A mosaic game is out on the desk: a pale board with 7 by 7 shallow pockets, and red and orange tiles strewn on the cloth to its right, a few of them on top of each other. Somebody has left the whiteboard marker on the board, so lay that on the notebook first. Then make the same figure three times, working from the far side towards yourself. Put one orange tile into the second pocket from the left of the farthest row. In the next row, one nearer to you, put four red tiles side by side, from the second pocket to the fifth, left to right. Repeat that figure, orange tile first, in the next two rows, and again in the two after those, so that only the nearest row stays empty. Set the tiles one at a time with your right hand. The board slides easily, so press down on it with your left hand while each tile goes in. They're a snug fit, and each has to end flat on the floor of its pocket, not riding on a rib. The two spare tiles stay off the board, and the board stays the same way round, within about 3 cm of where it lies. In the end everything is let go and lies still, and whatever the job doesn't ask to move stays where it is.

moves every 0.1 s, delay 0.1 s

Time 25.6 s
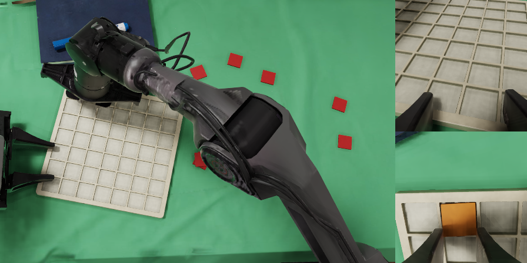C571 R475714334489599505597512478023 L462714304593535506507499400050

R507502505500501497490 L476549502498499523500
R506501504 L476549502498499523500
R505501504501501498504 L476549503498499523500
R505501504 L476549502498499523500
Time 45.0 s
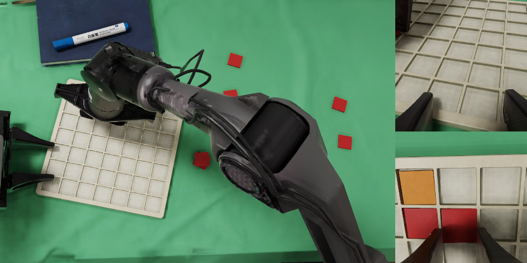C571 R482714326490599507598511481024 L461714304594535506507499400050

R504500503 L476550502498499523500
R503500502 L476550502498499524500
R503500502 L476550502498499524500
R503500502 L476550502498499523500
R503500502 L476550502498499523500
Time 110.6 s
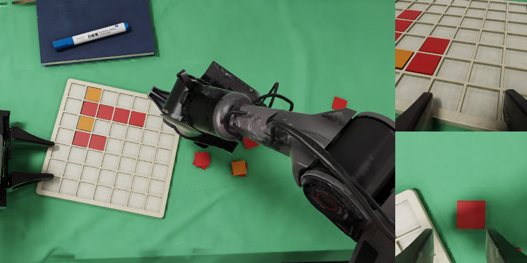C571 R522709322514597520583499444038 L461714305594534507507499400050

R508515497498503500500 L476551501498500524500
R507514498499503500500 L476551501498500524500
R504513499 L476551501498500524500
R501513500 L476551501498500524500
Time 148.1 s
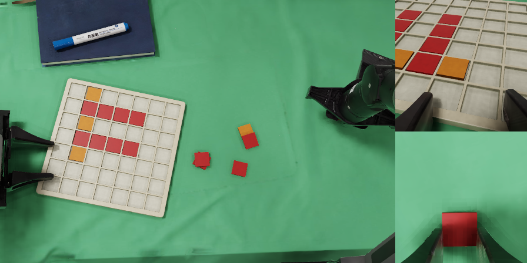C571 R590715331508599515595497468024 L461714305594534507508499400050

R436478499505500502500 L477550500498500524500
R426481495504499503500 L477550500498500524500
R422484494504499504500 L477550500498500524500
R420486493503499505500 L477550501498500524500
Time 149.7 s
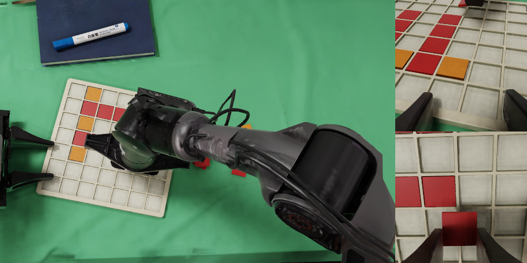C571 R493710303496600504598504482024 L461714305594534507508499400050

R421495487500500508500 L477550500498500524500
R437497491500501507500 L477550500498500524500
R450497494501502507500 L477550500498500524500
R465499500501502506500 L477550500498500524500
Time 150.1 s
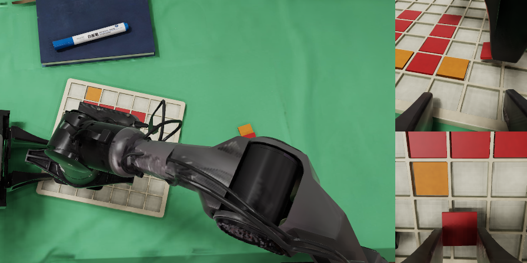C571 R473712297494600502598506483024 L461714305594534507508499400050

R473501504501502506500 L477550500498500524500
R481500507501501506500 L477550500498500524500
R485501507501501506500 L477550500498500524500
R490502508502501506500 L477550500498500524500
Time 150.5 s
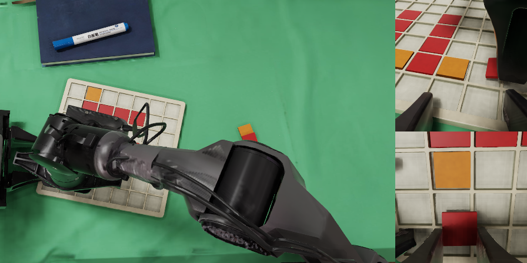C571 R470713297495600502598505482024 L461714305594534507508499400050

R494502509502501506500 L477550500498500524500
R497502510502501506500 L477550500498500524500
R501502511502501504500 L477550500498500524500
R501503514503501501500 L477550500498500524500
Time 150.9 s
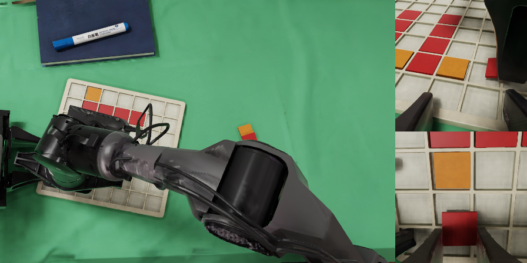C571 R470713297493600502598507482024 L461714305594534507508499400050

R500503516504501498500 L477550500498500524500
R498502514504501499500 L477550500498500524500
R496502512503501500500 L477551500498500524500
R494502509502501502500 L477551500498500524500
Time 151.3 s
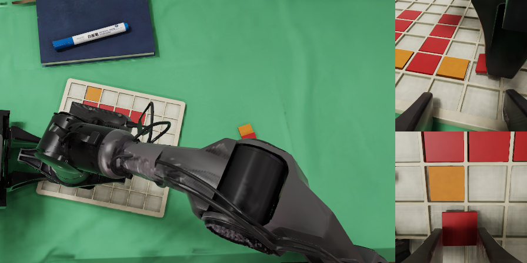C571 R472714299495600504598505483024 L461714305594534507508499400050

R494502508502501502500 L477550500498500524500
R494502508502501502500 L477550500498500524500
R493501508502501503500 L477551500498500524500
R494501507502500503500 L477551500498500524500
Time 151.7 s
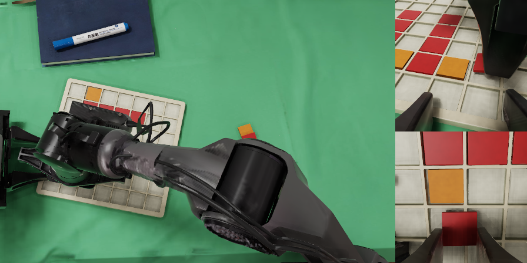C571 R472714299496600505598505482024 L461714305594534507508499400050

R494501507502500503500 L477551500498500524500
R494502506 L477551500498500524500
R495501506 L476551500499500524500
R497500502500500501500 L476551500498500524500
R498499499500500500500 L477551500498500524500
R498497499 L476551500498500524500
R496494499 L476551500498500524500
R496488498 L476551501498500524500
R496482498 L477551500498500524500
R489476499496500507500 L477551500498500524500
R481471501493500514500 L477551500498500524500
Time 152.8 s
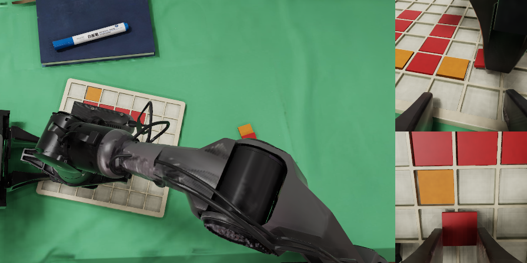C571 R474713299500600504598501482024 L461714305594534507508499400050

R477477497494500514500 L477551500498500524500
R477484494497500512500 L477551500498500524500
R479491493501500509500 L477551500498500524500
R480494493502499508500 L477551500498500524500
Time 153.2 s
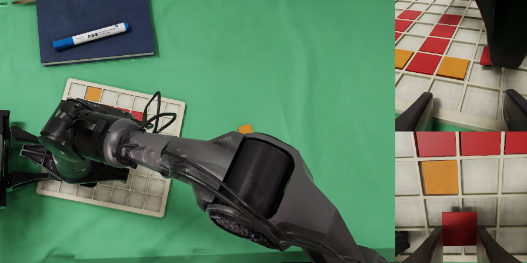C571 R472712298494600497598506480024 L461714305594534507508499400050

R483494494501499506500 L477551500498500524500
R486493496501500505500 L477551500498500524500
R488492498500500505500 L477551500498500524500
R487490498501500506500 L477551500498500524500
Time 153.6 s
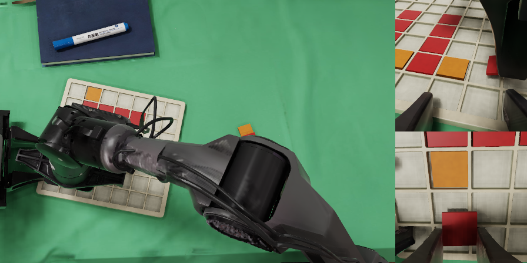C571 R471713297492600497598507482024 L461714305594534507508499400050

R487489498501500506500 L476551500498500524500
R487489499501500506500 L477551500498500524500
R490490499501500505500 L477551500498500524500
R492491500501500504500 L477551500498500524500
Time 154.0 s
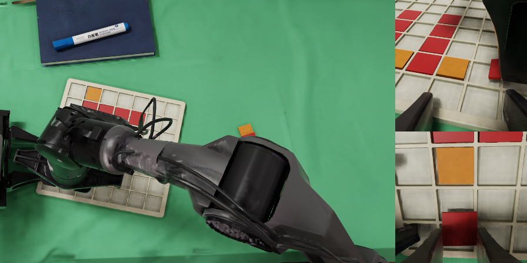C571 R469713296490599497598509481024 L461714305594534507508499400050

R495492500 L477550500498500524500
R497496500 L477550500498500524500
R499498500 L477551500498500524500
L477551500498500524500
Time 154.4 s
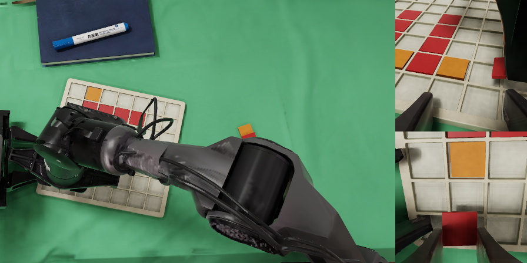C571 R467711296487599498597512481024 L461714305594534507508499400050

L477551500498500524500
R500506504499501500500 L477550500498500524500
R500512507 L477550500498500524500
R501512507 L477550500498500524500
R503512507 L477551500498500524500
R504509505 L477551500498500524500
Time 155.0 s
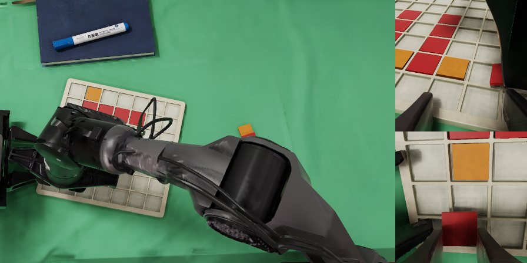C571 R467712297486599498597513480024 L461714305594534507508499400050

R503507503 L477550500498500524500
R504507502 L477550500498500524500
R504507501 L477551500498500524500
R504507501 L477551500498500524500
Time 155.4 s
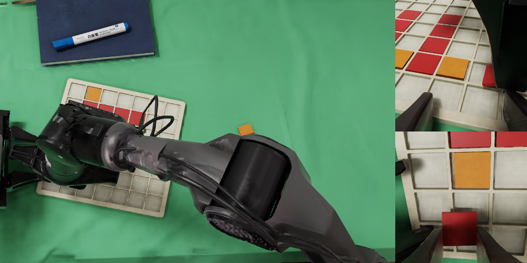C571 R467712297486599498597513480024 L461714305594534507508499400050

R504507501 L477550500498500524500
R504506501 L477550500498500524500
R503504500 L477551500498500524500
R502502500 L477551500498500524500
R501502500 L477551500498500524500
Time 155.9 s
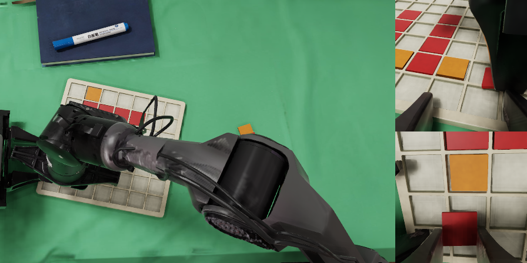C571 R467714298487599497597513481024 L461714305594534507508499400050

L477551500498500524500
L477551500498500524500
L476551500498500524500
L477551500498500524500
R503502501 L477551500498500524500
R506502502 L476551500498500524500
R509502505 L476551500498500524500
R511502507 L476551500498500524500
R511502507 L476551500498500524500
R510502506 L476551500498500524500
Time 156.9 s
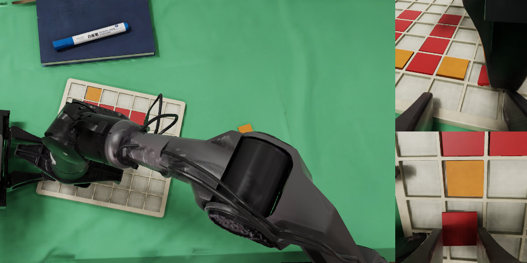C571 R469714299486599497597514481024 L461714305594534507508499400050

R507502506 L476551501498500524500
R506502507501501498500 L476551500498500524500
R505503506504501496500 L476551500498500524500
R505503504507501493500 L476551500498500524500
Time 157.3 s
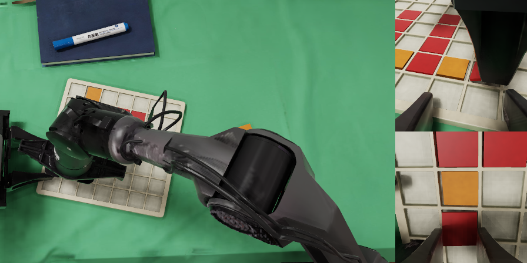C571 R469714300486599497597514480024 L461714305594534507508499400050

R504503504507501494500 L476551501498499524500
R504502505505500495500 L476551500498500524500
R503502504502500497500 L476551500498500524500
R503502504 L476551500498500524500
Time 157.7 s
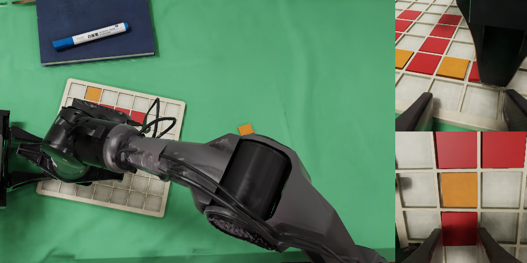C571 R469714300489599503597512481024 L461714305594534507508499400050

R503502504 L476551500498500524500
R503501504 L476551500498500524500
R503501504 L476551500498500524500
R503501504 L476552500498500524500
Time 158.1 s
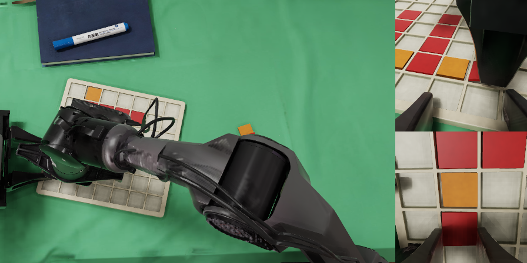C571 R469714300490599503598511481024 L461714305594534507508499400050

R503501504 L476551500498500524500
R503501503 L476551500498500524500
R502501503 L476551500498500524500
R503501503501500499514 L476551500498500524500
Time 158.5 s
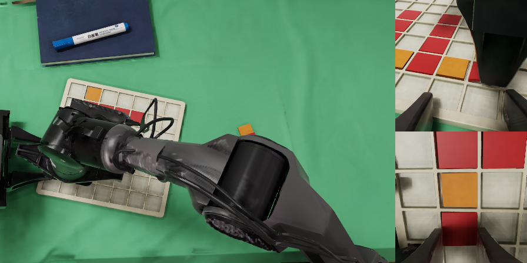C571 R469714300490599503598510481024 L461714305594534507508499400050

R503501503501500499511 L476552500498500524500
R502500503500501500505 L476551500498500524500
R499498499 L476551500498500524500
R498498497 L476551500498500524500
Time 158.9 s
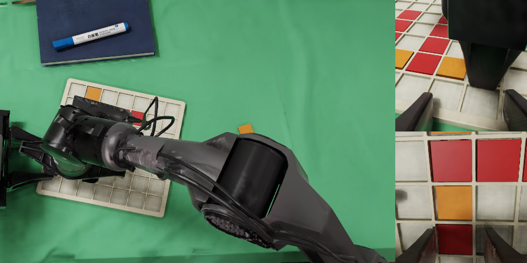C571 R471715302492600505598509481035 L461714305594534507508499400050

R498498496 L476551500498500524500
R497492496 L476551500498500524500
R496486497 L476551500498500524500
R507480498500499500500 L476551500498500524500
R516474501 L476551500498500524500
R538474504504496500500 L476551500498500524500
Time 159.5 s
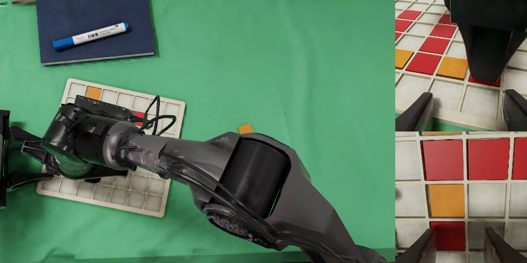C571 R473713302493600504598508481035 L461714305594534507508499400050

R559479506506492498500 L476551500498500524500
R573487508510488496500 L476551500498500524500
R576490512512485496500 L476551500498500524500
R576493512513484496500 L477551500498500524500
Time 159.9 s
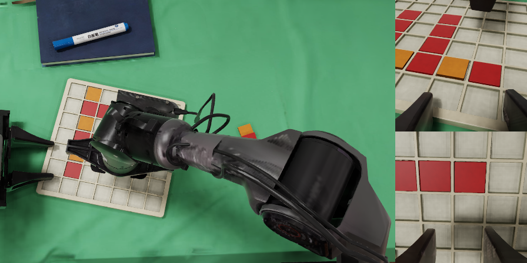C571 R494708303498600508599503488035 L461714305594534507508499400050

R575495512513484496500 L477551500498500524500
R565499511511487497500 L477551500498500524500
R554501509509490498500 L477551500498500524500
R530506506506493500500 L477551500498500524500
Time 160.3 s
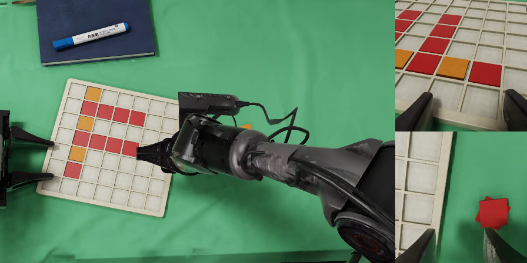C571 R520707306502598519600497501035 L461714305594534507508499400050

R511510504504495502500 L477551500498500524500
R499507503503496503500 L477551500498500524500
R495503502502498503500 L477551500498500524500
R496501501 L477551500498500524500
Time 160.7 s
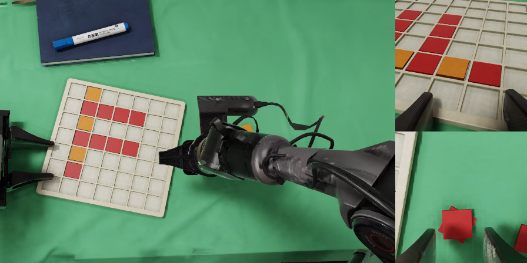C571 R526710308501597523600497506035 L461714305594534507508499400050

R497500501 L476551500498500524500
R497500501 L476551500498500524500
R497500501 L477551500498500524500
R498500500 L476551500498500524500
L476551500498500524500
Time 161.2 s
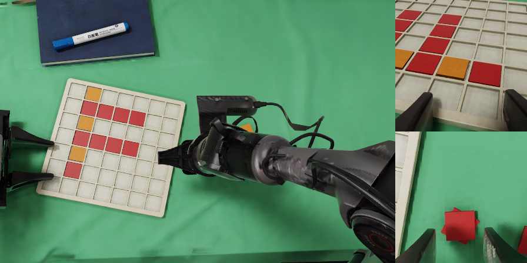C571 R525710308500597523600498506035 L461714305594534507508499400050

L477551500498500524500
L477551500498500524500
R501508497500499500500 L477551500498500524500
R502515494 L477551500498500524500
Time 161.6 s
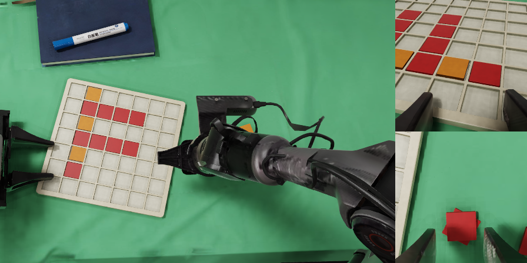C571 R525710308500597523600499507035 L461714305594534507508499400050

R501516495 L477551500498500524500
R500513497 L476551500498500524500
R498507499 L476551500498500524500
R498503499 L477551500498500524500
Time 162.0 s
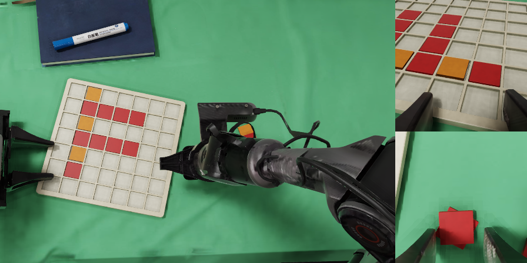C571 R526715307500597523600498507035 L461714305594534507508499400050

R499501499 L477551500498500524500
L477551500498500524500
R499501498500499499485 L476551500499500524500
R499500498500499499485 L477551500498500524500
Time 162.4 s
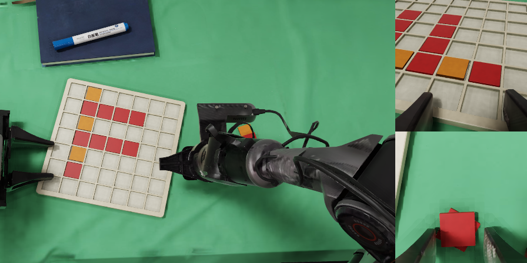C571 R526715307500597523600499507027 L461714305594534507508499400050

R500500499500499499493 L477550500498500524500
L477550500498500524500
L477551500498500524500
L477551500498500524500
R500500500500500500506 L477551500498500524500
L477551500498500524500
L477551500498500524500
L477551500498500524500
L476551500498500524500
L476551500498500524500
L477551500498500524500
L477551500498500524500
R500494500 L476551500499500524500
R500487500 L476551500499500524500
R489480498499501501490 L477551500498500524500
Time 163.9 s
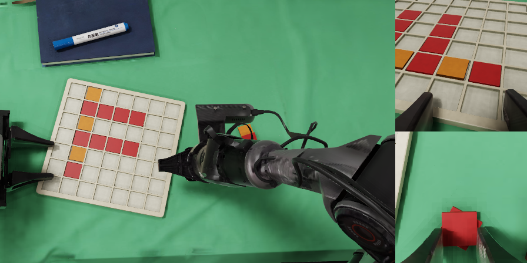C571 R526715306500597523600498508024 L461714305594534507508499400050

R476474497498503502490 L477551500498500524500
R452474494495506505504 L477551500498500524500
R436477491492509507500 L477551500498500524500
R425483487488511508500 L477551500498500524500
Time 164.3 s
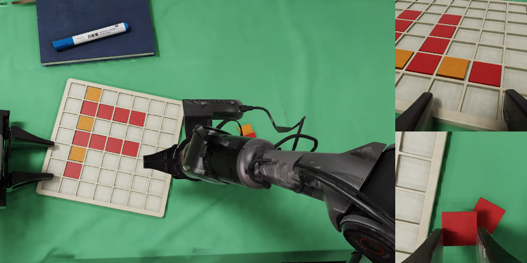C571 R517708305499598521600500505024 L461714305594534507508499400050

R423489484485513508500 L477551500498500524500
R424494483484513508500 L477551500498500524500
R425496482485513508500 L477551500498500524500
R436501484488511506500 L477551500498500524500
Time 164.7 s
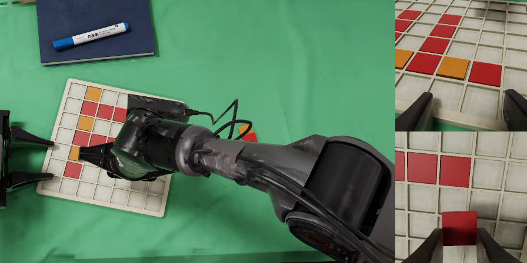C571 R491706300493599507599508491024 L461714305594534507508499400050

R446504485491509505500 L477551500498500524500
R466508489494506503500 L477551500498500524500
R482510492496504502500 L476551500498500524500
R492506496498503501500 L476551500498500524500
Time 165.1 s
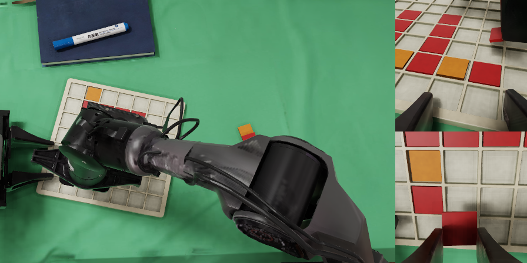C571 R476710295490599498598510483024 L461714305594534507508499400050

R494501499 L477551500498500524500
R495497500 L477551500499500524500
R494496501 L477551500498500524500
R494496501 L477551500498500524500
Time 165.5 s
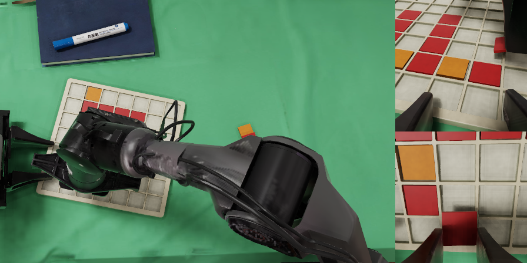C571 R476711295491600498598509482024 L461714305594534507508499400050

R495496501 L477550500498500524500
R497497500 L477550500499500524500
R498498500 L477550500498500524500
L477550500498500524500
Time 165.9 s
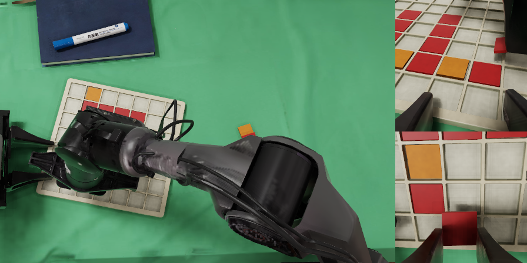C571 R475711295489599497598510481024 L461714305594534507508499400050

L477550500498500524500
L477551500498500524500
L477551500498500524500
R499505503 L477551500498500524500
R499511505500501501500 L477551500498500524500
R500512505 L477550500498500524500
R504511505 L477550500498500524500
R505508503 L477551500498500524500
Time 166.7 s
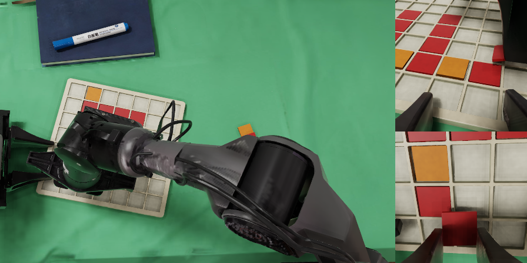C571 R474712295487599498597512480024 L461714305594534507508499400050

R506507502 L477551500498500524500
R507507500 L477551500498500524500
R507507500 L477551500498500524500
R507507500 L477551500498500524500
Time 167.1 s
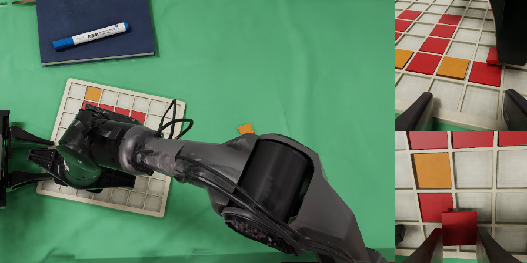C571 R474712296487599498597513479024 L461714305594534507508499400050

R506505500 L477551500498500524500
R504503500 L477551500498500524500
R502501500 L476551500498500524500
L476551500498500524500
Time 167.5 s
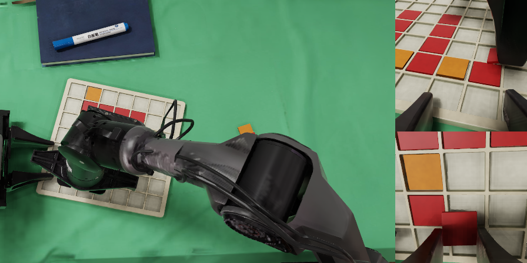C571 R475714296488599498597511480024 L461714305594534507508499400050

L477551500498500524500
R503502501 L477551500498500524500
R505502503 L476551500498500524500
R508502506 L476551500498500524500
R510502508 L476551500498500524500
R509502507 L476552500498500524500
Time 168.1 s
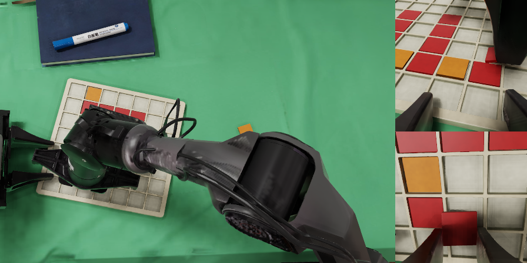C571 R475714297487599497597512480024 L461714305594534507508499400050

R508502504 L476551500498500524500
R506502505 L476551500499500524500
R505502506502500499500 L476551500498500524500
R504503505505500496500 L476551500498500524500
